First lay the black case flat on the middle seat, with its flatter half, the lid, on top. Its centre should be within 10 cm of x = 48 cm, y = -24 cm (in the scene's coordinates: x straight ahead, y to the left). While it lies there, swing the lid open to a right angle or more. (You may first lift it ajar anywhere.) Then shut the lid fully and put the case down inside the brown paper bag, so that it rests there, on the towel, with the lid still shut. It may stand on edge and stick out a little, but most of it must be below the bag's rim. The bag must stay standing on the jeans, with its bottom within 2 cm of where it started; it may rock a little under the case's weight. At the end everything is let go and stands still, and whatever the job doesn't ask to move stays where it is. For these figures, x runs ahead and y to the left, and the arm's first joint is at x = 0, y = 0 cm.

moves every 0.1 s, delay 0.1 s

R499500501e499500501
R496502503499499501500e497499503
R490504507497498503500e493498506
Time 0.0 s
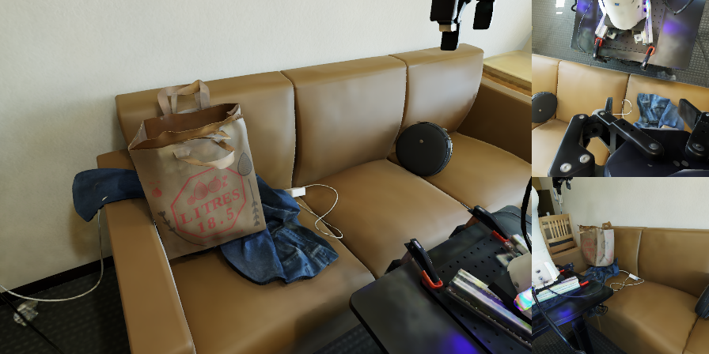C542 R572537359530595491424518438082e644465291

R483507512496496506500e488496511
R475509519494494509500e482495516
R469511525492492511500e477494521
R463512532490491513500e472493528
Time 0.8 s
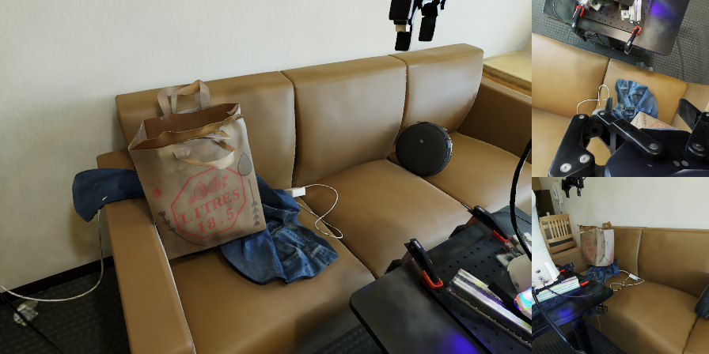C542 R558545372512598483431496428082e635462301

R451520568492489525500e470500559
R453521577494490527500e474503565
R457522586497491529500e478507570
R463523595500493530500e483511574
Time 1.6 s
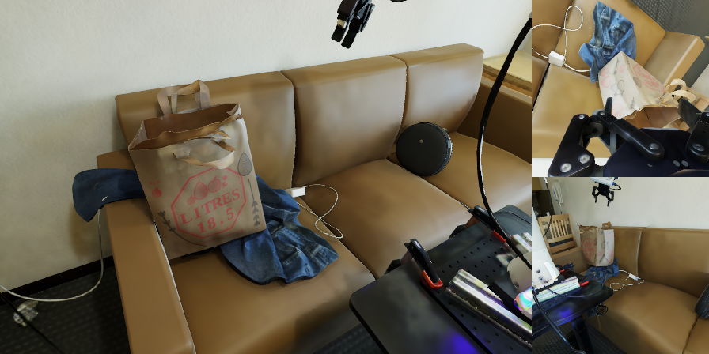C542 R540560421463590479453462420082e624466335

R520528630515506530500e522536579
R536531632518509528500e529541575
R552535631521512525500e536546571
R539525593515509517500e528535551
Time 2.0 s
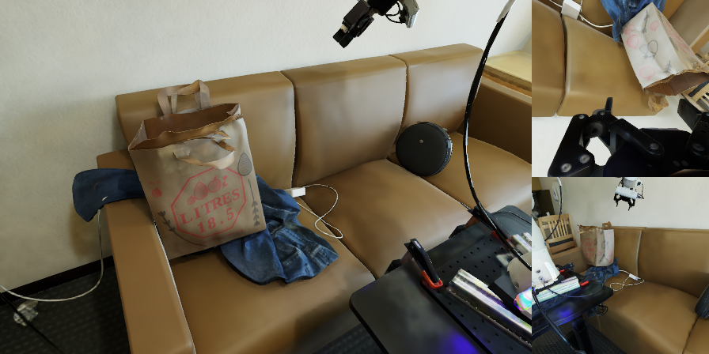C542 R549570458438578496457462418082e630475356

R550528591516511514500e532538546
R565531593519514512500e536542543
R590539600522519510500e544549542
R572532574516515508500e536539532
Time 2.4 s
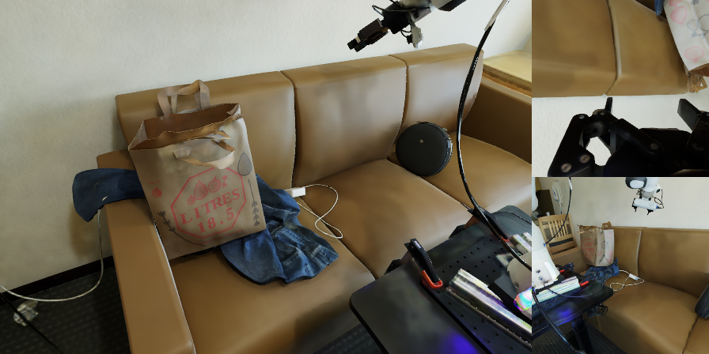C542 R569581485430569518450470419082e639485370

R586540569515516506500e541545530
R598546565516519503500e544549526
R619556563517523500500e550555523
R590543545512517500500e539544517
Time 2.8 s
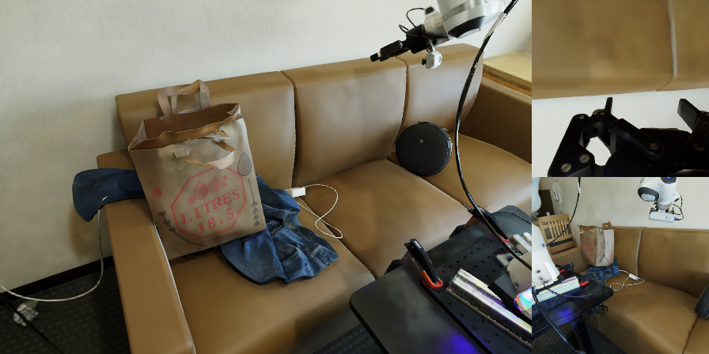C542 R598595504433562540436479426082e651497378

R598550536511518499500e541547513
R606555528510520496500e541550509
R620565520509524493500e544554506
R589549513506517495500e534543503
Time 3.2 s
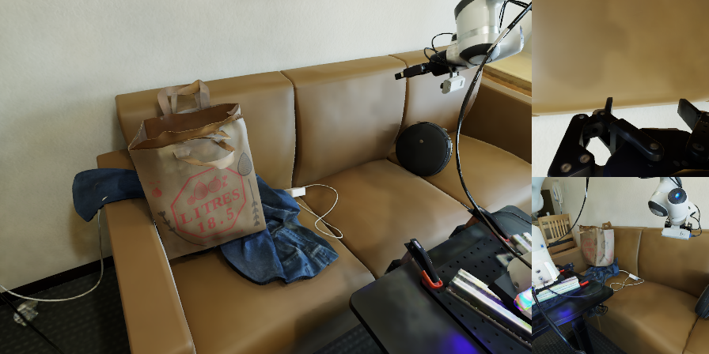C542 R631612513445560558422488439082e664509381

R590554503504517495500e534545500
R592557495502518493500e533546497
R599564486501520491500e533548494
R599568476499519491500e534550491
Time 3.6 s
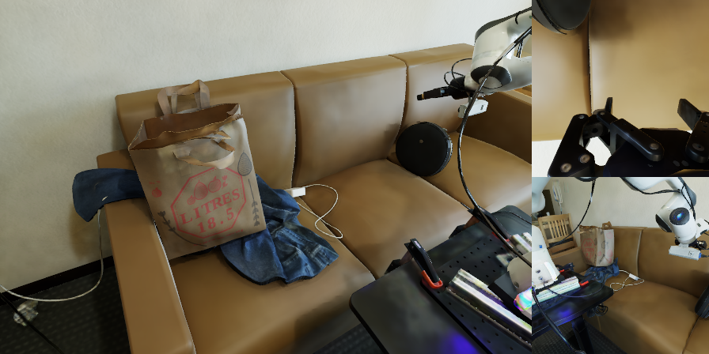C542 R661630511461562568411494455082e675522381

R592567470498517492500e532549489
R580562468497515493500e528546488
R567554469496514494500e523541488
R553545472496512495500e518535489
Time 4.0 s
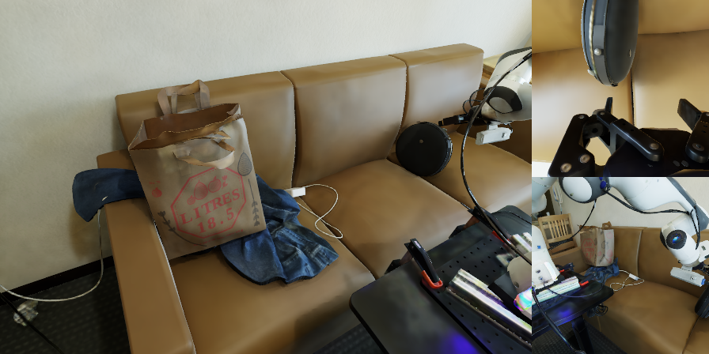C542 R688651499478567570404499471082e685534377

R541536476496509495500e513528491
R530526482497507496500e509522494
R520516489498505497500e505515496
R512507496500503497500e502509499
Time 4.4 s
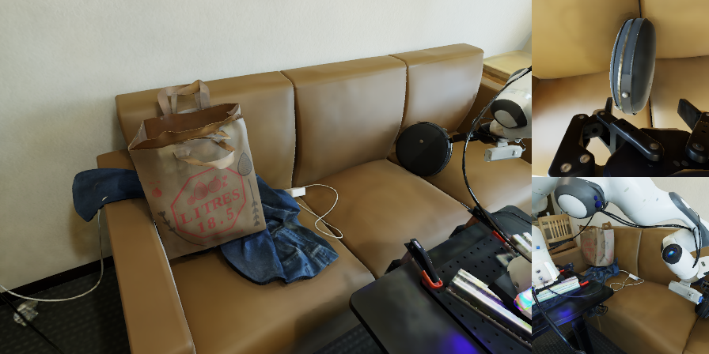C542 R700663491486571569402501479082e689541374

R507501501
R505499503
R504498503
R504499502
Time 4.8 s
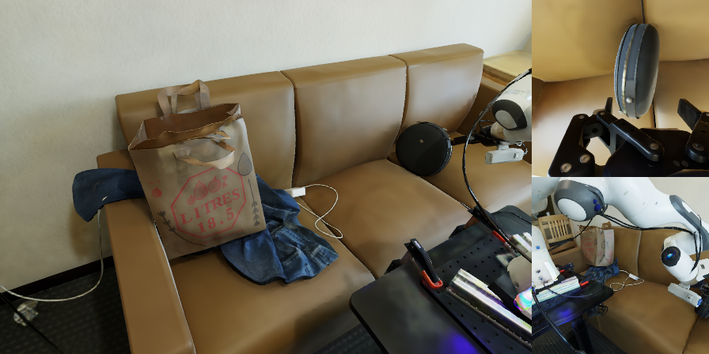C542 R701664490488571569402502481082e690543374

R503500502
R503500501
R502501501
hold
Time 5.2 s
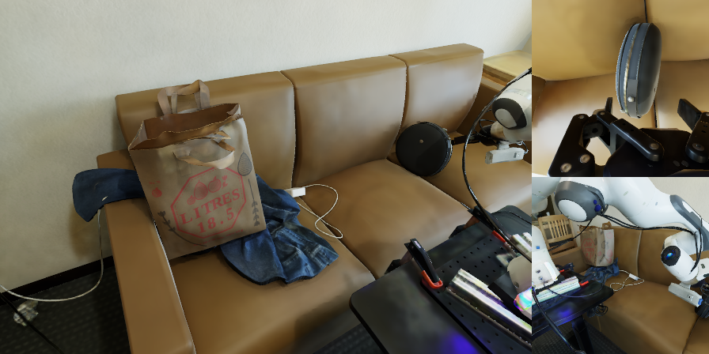C542 R702664490489571569402503481082e690543374

hold
hold
hold
hold
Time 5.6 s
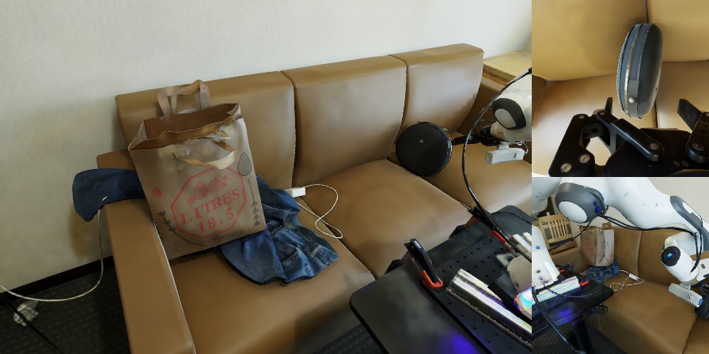C542 R702664490489571569402504481082e689544374

hold
R499507508499499501500
R498514516
R496523526
R494529533499498502500
R494531536499498502500
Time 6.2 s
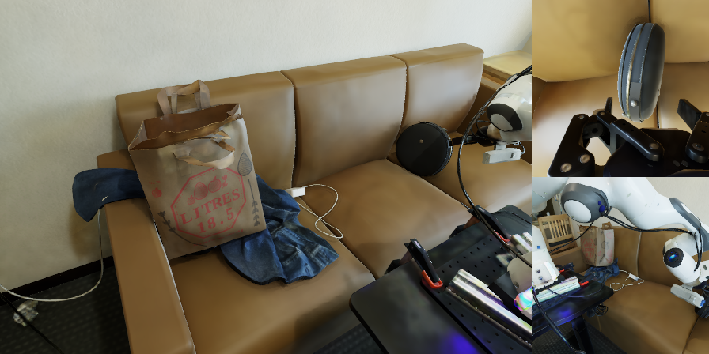C542 R702667494489572569402504481082e685546378

R496532535500498503500
R498528529
R500524524
R501522519
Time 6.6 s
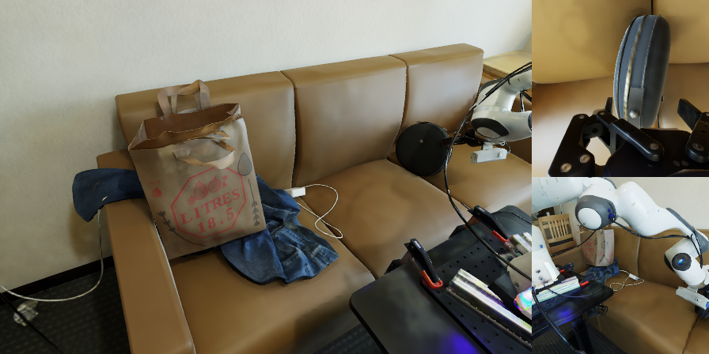C542 R700675503488572568402503479082e673556384

R501520517
R500519516
R499519516
R499515511
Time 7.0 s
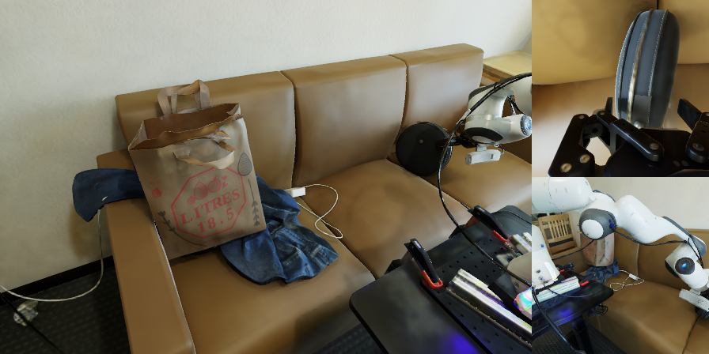C542 R700679508488572569402503479082e667566384

R498511507
R491506500499501499500
R485501495499504497500
R480497492499506494500
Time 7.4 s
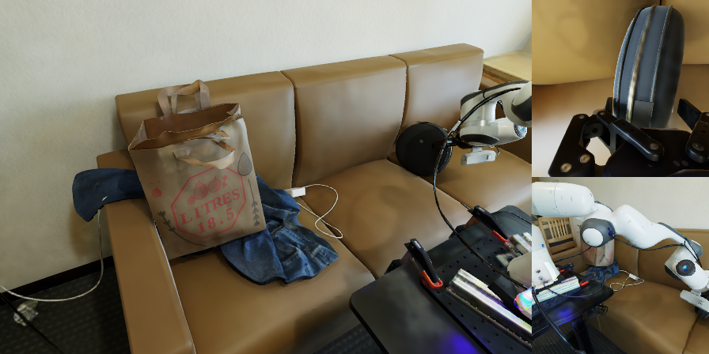C542 R699682510489571570402504481082e662574383

R472495489499506493500
R466492489498505493500
R464491490497504494500e496484507
R465489494496503495500e488494506
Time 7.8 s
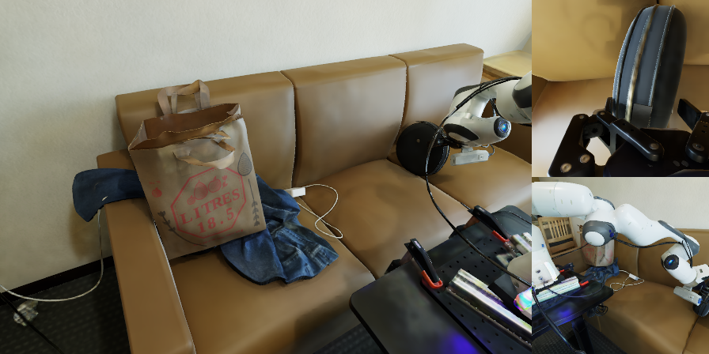C542 R693680509503571571401514490082e659571385

R468488498497503495500
R479486507495500497500
R489486514493498500500
R499490516490496502500e470465516
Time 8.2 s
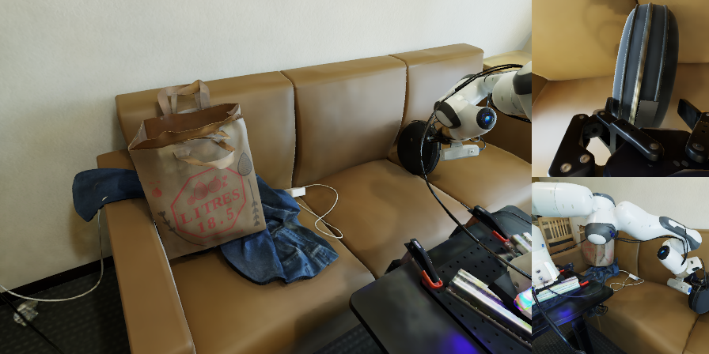C542 R683677508508573568402518492082e655570387

R503489519487495505500e472465516
R505488514486495507500e479464514
R511493507483497508500e487471511
R517498500482499508500e495478507
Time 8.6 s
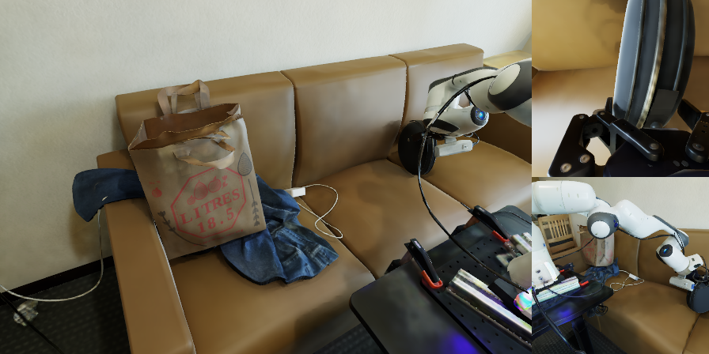C542 R679676515504572569403519486082e648569389

R520504494483500507500
R519508488486502505500
R514513487489502504500
R509515489490501504500
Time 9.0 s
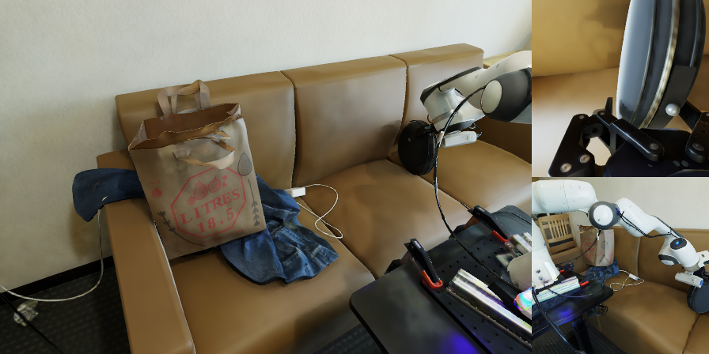C542 R682674518500579561402513483082e647568389

R506517492491500504500
R505516493493500504500
R505514494494500503500
R505512493495501502500
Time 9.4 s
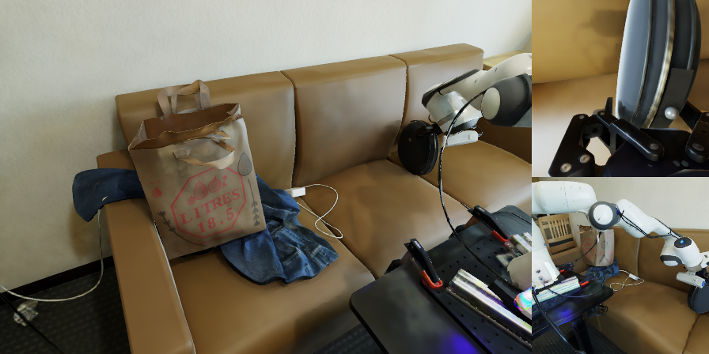C542 R682675518498582558402510481082e647569389

R506510493496501502500
R506509493496501502500
R506508493496501502460
R507507494496501502460
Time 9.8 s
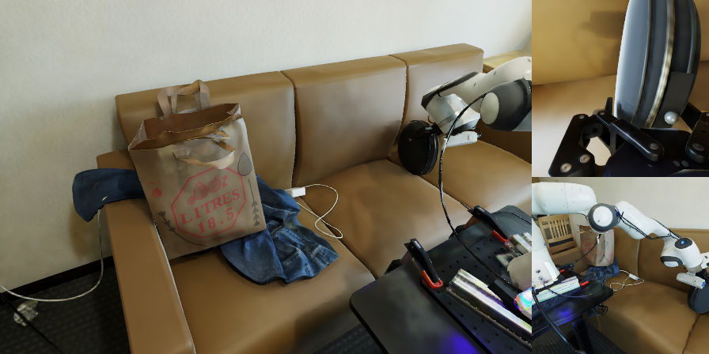C542 R682677517497582556402510481081e648571388

R506505495498501501460
R505504496499501501460
R503504496499501500460
R502503497499500500460
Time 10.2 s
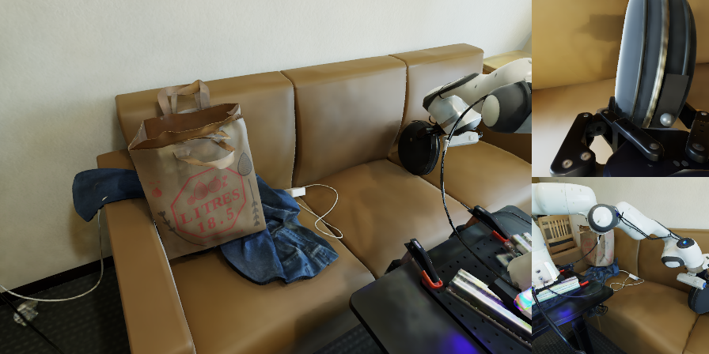C542 R683677517496583555402508481076e649572388

R502503497
R502503497
R501503497
R501503497
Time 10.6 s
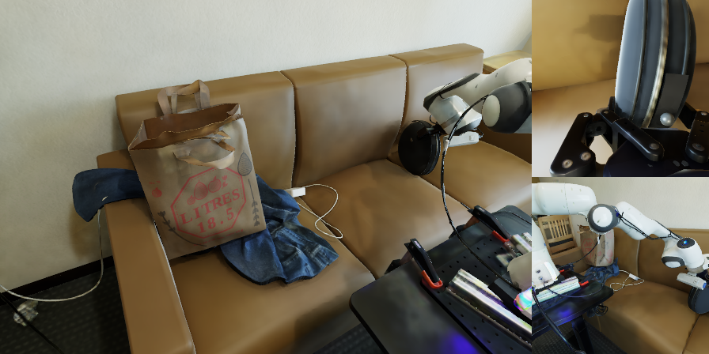C542 R684677517496584555402507482076e649571388

R501503497
R501503497
R501503497
R501503497
R501503497
R501503497
R501503497
R501503497
R501503497
R501503497
R501503497
R500503497
R500503498
R503494494
R505485490498500499490
R507474484495500499490
R508463480494500499490
R505448476491500499490
R501434475489500499490
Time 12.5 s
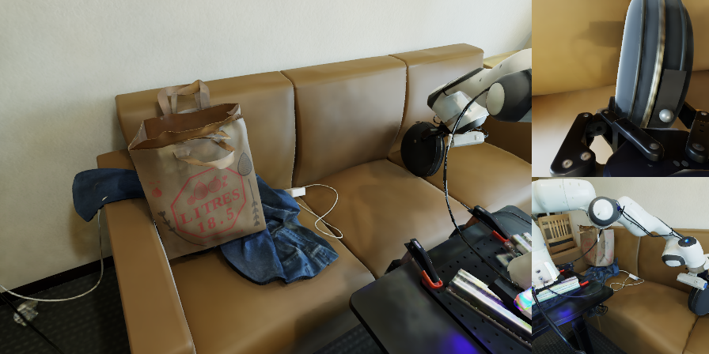C542 R687676512497586550402508481076e649564390

R483426472488498499490
R478435478492499500490
R465436473492499500490
R458443470492499500490
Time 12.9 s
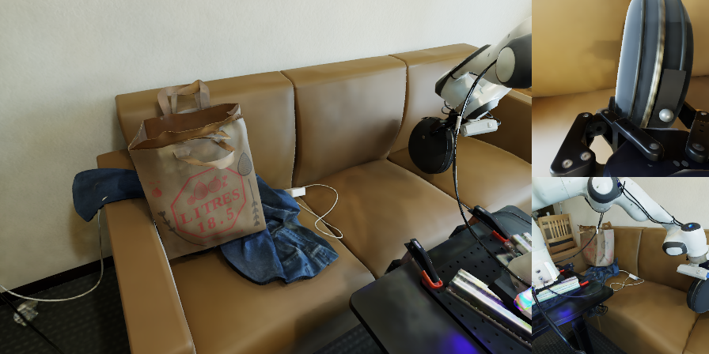C542 R688665507499591542403509477075e645546393

R454446467492498499490
R457449471494498500490
R462453476495499501490
R474460483
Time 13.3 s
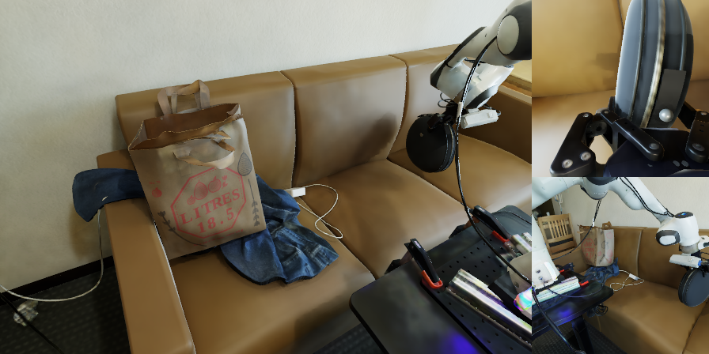C542 R679657500500594535404510473075e637532393

R483466489
R488471495
R490473499
R489474502
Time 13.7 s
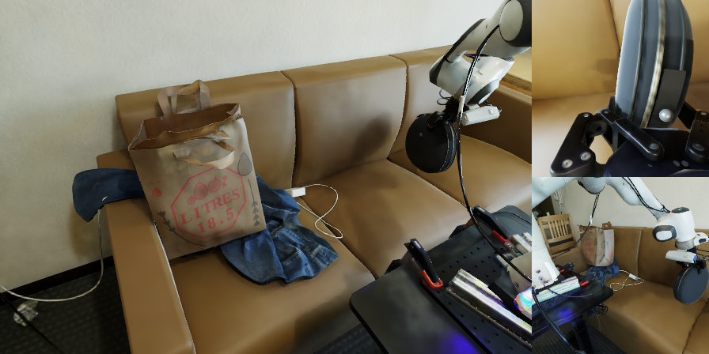C542 R676654496500595532404510472075e634526392

R488474503502501502490
R488474505502501502490
R490477505
R494483504
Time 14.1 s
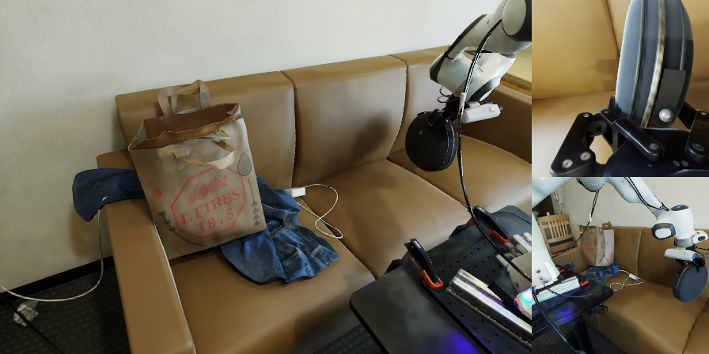C542 R674651496499595532404509473075e634523392

R499492502
R502499500
R503504500
R502505501
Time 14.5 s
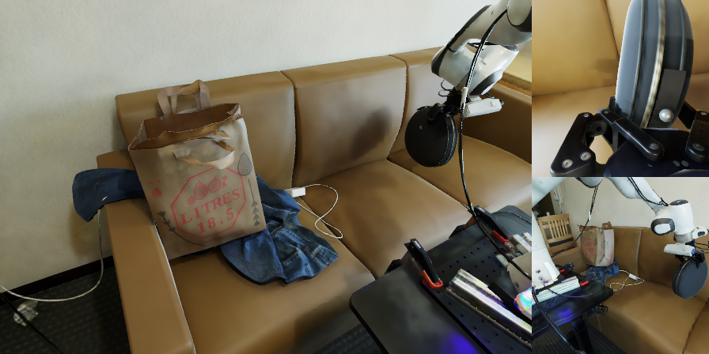C542 R673646496499594533404508473075e633520391

R501504503
R501503505
R501502505
R501502505
R501502505
R501502505
R501502505
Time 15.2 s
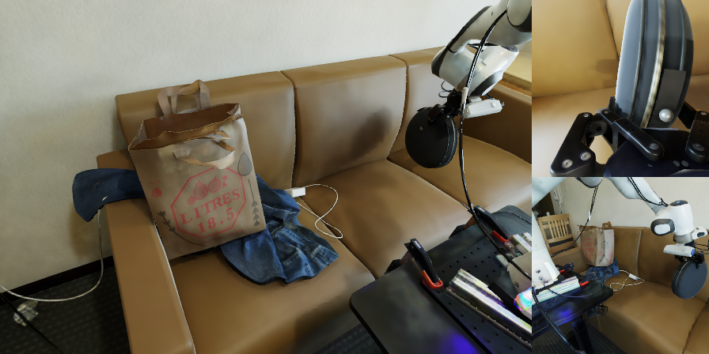C542 R673647495499595532404508473075e633520391

R501502504
R502501503
R502500502
R502499501
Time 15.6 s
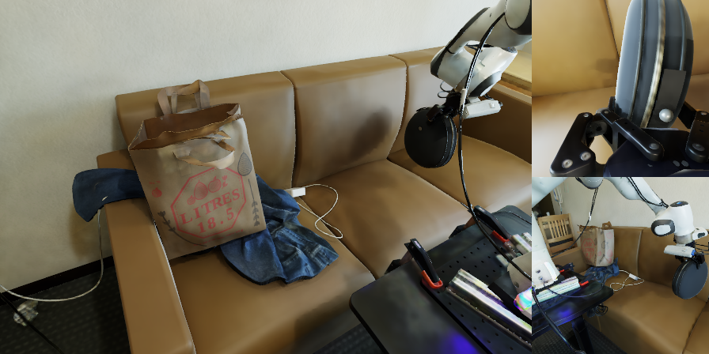C542 R673648496499594533404508473075e633521391

R502499500
hold
hold
hold
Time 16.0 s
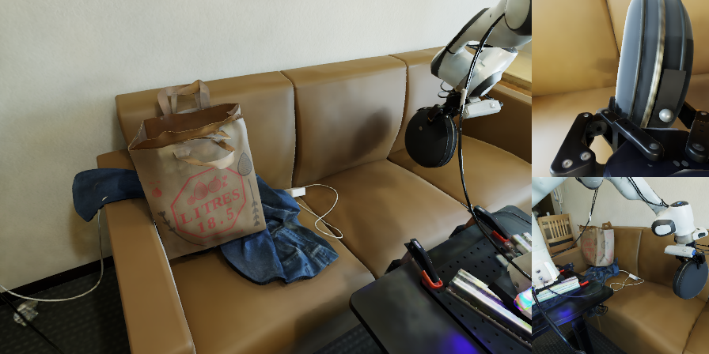C542 R674648497499594533404508474075e633521391

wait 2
R499500499e499499500
R497500498500499499490e498499500
R494501497498499498490e495498499
R491502495497499496490e492498499
R487504492495499494490e488497499
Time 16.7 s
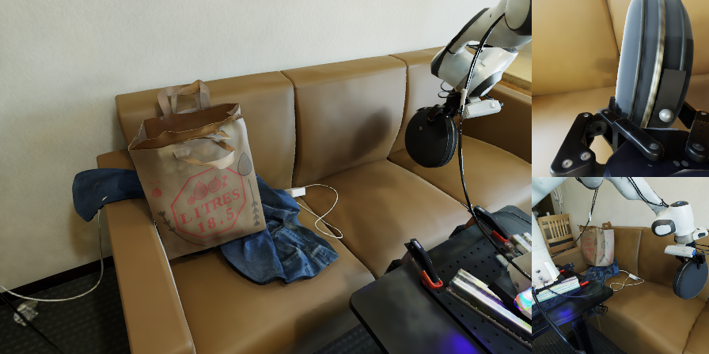C542 R673648497499594533404508473075e633521391

R483505489494500493490e483497498
R481506486493500491490e479496497
R480506483493501489490e476495496
R479505482493501488490e473494495
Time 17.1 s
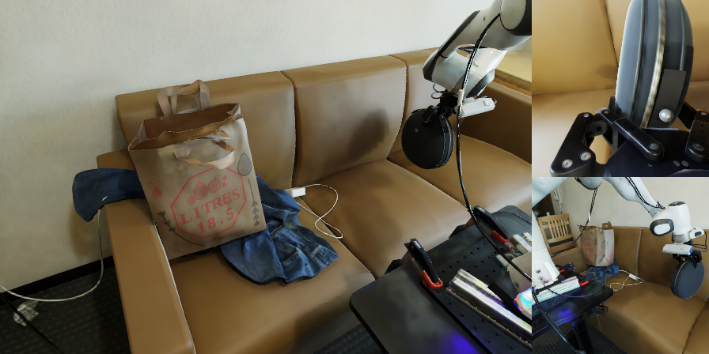C542 R668649496503596529406512469075e630521391

R478504480493500486490e471494494
R477503479493500485490e469493493
R476501478494499484490e468492492
R475500478496499484490e467491490
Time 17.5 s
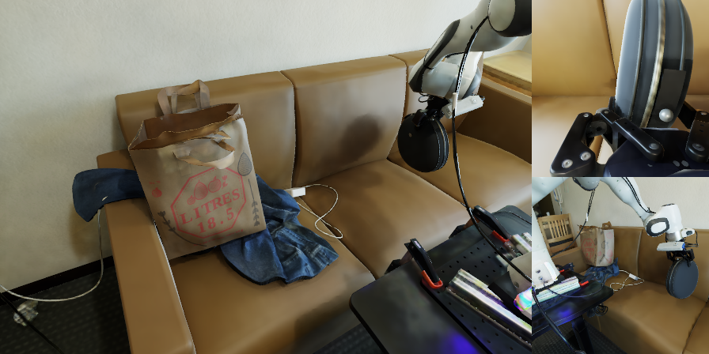C542 R660651492513597522409521465075e623521390

R474499477497499483490e466490489
R473498475498498483490e466489487
R471497474499497483490e465488486
R470496473501496483490e465487484
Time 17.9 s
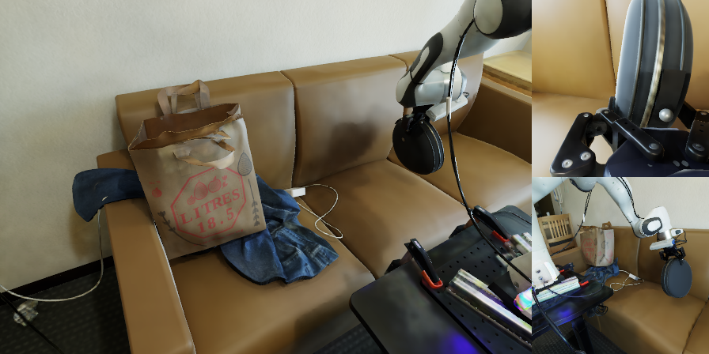C542 R651652489527594520414533461075e614521388

R469495471502496484490e465486482
R469494469503495485490e465486481
R469493467504494486490e466485479
R470493465504493487490e467484478
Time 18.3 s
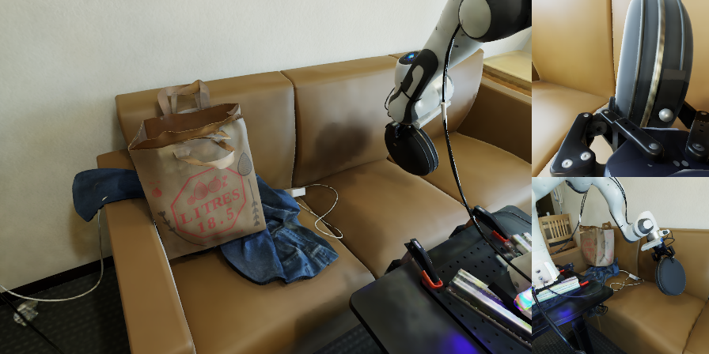C542 R640654483540588524424547455075e604520384

R471492463505493489490e468483476
R473492461505493490490e469483475
R475491460505493491490e470482474
R477491458505492492490e472482474
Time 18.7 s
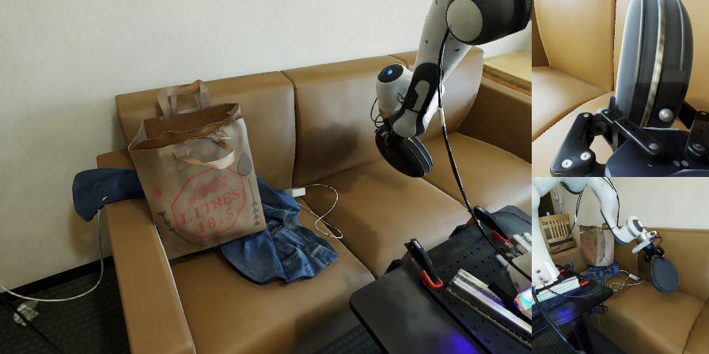C542 R628655476547582533434557451075e595519379

R479491457504492494490e474482473
R482491457504492495490e475482473
R486490457503493496490e477483473
R490489457503493496490e479483473
